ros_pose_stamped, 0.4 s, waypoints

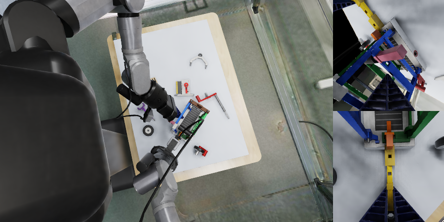R 216 -76 14, 28 26 -92, 67 -74 0, 12. L 304 55 101, 47 -50 -73, 5 84 -55, 0. Camera 211 -50 995, 4 16 -99, 97 -24 0
right_pose: {position: {x: 0.2158, y: -0.0757, z: 0.0143}, orientation: {x: -0.914, y: -0.354, z: -0.182, w: 0.071}}
right_gripper: {position: 0.0118}
left_pose: {position: {x: 0.3040, y: 0.0547, z: 0.1011}, orientation: {x: -0.047, y: 0.928, z: -0.282, w: 0.238}}
left_gripper: {position: 0.0000}

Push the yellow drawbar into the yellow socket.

right_pose: {position: {x: 0.2200, y: -0.0732, z: 0.0137}, orientation: {x: -0.915, y: -0.353, z: -0.181, w: 0.070}}
right_gripper: {position: 0.0000}
left_pose: {position: {x: 0.2980, y: 0.0609, z: 0.0905}, orientation: {x: -0.051, y: 0.933, z: -0.274, w: 0.229}}
